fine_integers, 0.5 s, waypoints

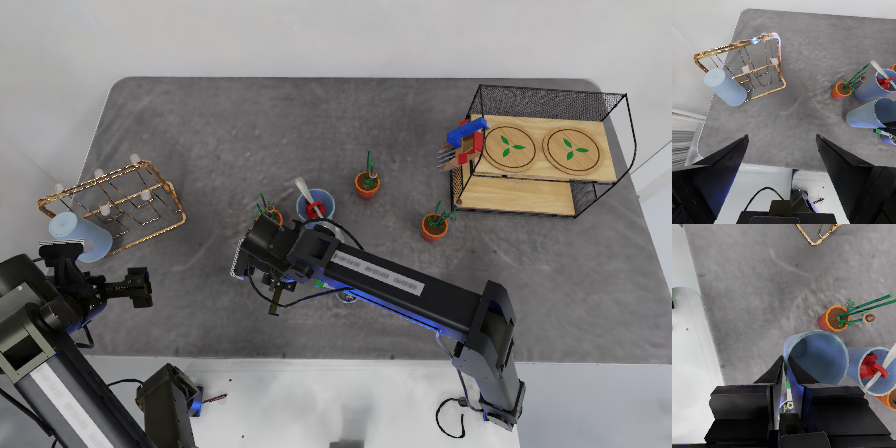R 230 123 136, 19 33 -92, 96 -24 11, 3. L 178 371 247, 57 6 -82, 10 -99 0, 90. Camera -7 2 887, 41 1 -91, 1 -100 -1
23046,12332,13556,-23034,-18373,-5436,344,17774,37143,24677,-29644,-1480,-9264,8957

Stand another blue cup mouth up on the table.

22584,12342,12349,-23566,-19432,-3968,0,17772,37146,24677,-29641,-1474,-9271,9034
